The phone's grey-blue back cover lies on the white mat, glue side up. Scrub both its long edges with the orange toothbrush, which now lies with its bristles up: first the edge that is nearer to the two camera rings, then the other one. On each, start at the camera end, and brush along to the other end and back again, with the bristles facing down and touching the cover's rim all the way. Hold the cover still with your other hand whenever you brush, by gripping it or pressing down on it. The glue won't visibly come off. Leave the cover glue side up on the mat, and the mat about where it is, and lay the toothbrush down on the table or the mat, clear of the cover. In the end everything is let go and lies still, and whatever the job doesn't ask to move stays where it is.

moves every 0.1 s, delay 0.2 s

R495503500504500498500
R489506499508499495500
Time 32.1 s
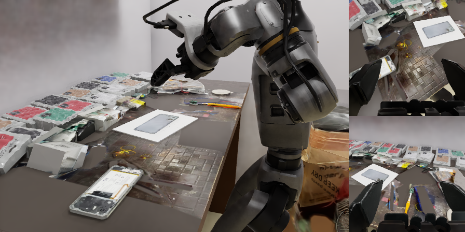C519 R554526518404526503503500600082e609546494 L498531395447559561574496567082e551528359

R486508499512499494500
R489506499510499495500
R489506499510498495500e504497499
R487507499511498494500e505495500
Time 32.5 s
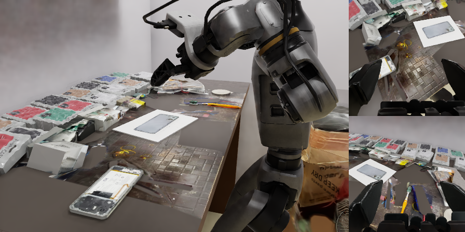C519 R550528518405531505502491600082e609546494 L498531395447559561574496567082e551528359

R485508497513496493500
R489504496509496496500
R490505498509497496500
R489507500510498495500
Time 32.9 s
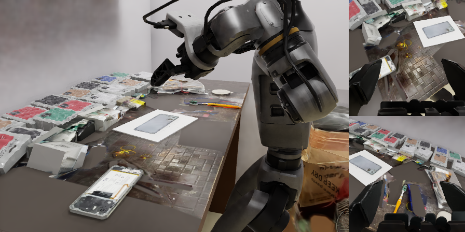C519 R546530518407536506499480598082e609545495 L498531395447559561574496567082e551528359

R486508499513497494500
R486509499513496493500
R486509499513495493500
R487509500513495493500
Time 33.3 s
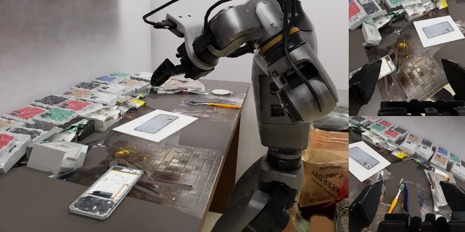C519 R542533517409541507494470595082e609544496 L498531395447559561574496567082e551528359

R487509500513495494500
R487510500514494494500e504488506
R488508500513495494500e504488506
R488508500512494495500
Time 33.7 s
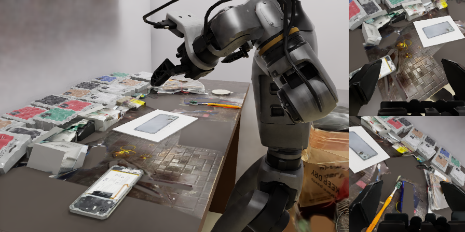C519 R538536517412547508485457589082e609542498 L498531395447559561574496567082e551528359

R487508501512494495500
R489507502511494496500
R489507502512493495500
R488508502513492495500
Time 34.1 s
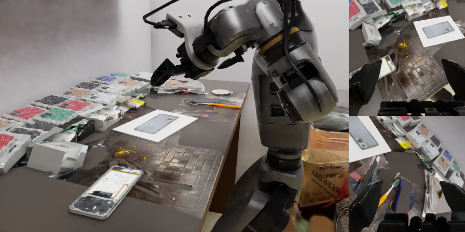C519 R534541517416553508474447581082e610538500 L498531395447559561574496567082e551528359

R489507502512492496500
R490507501512492496500
R489507501513490496500
R491505501511492497500
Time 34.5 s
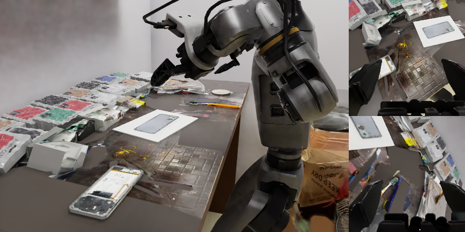C519 R530544517419558507463440570082e609535503 L498531395447559561574496567082e551528359

R491506502512491497500
R491507502513489496500
R492504502511492497500
R493505502511491497500
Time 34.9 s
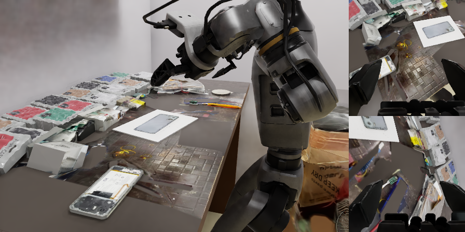C519 R527548517422562506451434557082e607532505 L498531395447559561574496567082e551528359

R492506502512489497500
R491508503515486496500
R491509502515486496500
R492509502515485496500
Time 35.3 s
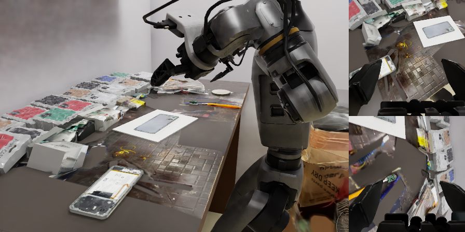C519 R525552517425566504441431541082e605529507 L498531395447559561574496567082e551528359

R493509502514485496500
R494509502514484497500
R495509502515484497500
R496508502515484497500e492490506
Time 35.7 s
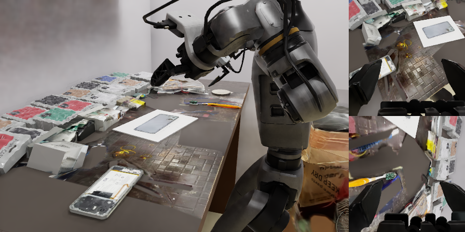C519 R523556517429571502431430518082e602526510 L498531395447559561574496567082e551528359

R496507502515484496500
R497507502514484496500
R497508502513484497500
R499508503514484497500
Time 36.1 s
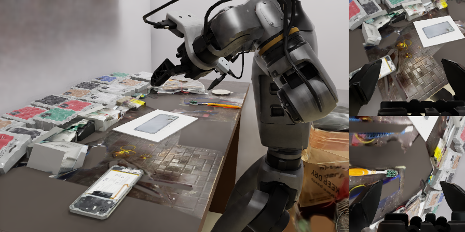C519 R522561518434575501425434489082e599523512 L498531395447559561574496567082e551528359

R499507503514484497500
R500507503514484497500
R501506503514484496500
R502506503514484496500
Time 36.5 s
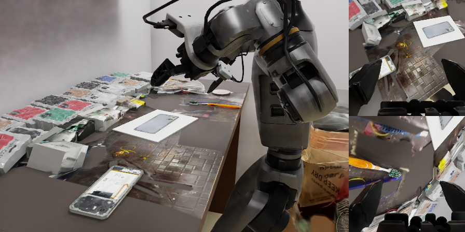C519 R522565518438578499427442465082e596523513 L498531395447559561574496567082e551528359

R501505503514484496500
R502505504514484496500
R503505504514484496500
R504505503513484495500
